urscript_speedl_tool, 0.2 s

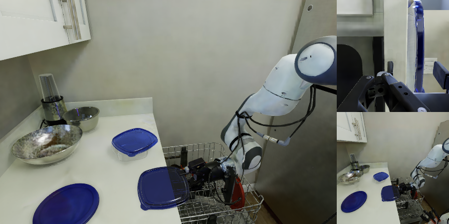R 44 511 509, -94 0 -33, 0 -100 0, 62. Camera 517, 0 42 91, 100 0 0

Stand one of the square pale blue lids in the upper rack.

speedl(in_tool([0.000, -0.001, -0.002, 0.00, 0.00, 0.00]), a=5)
rq_move(76)
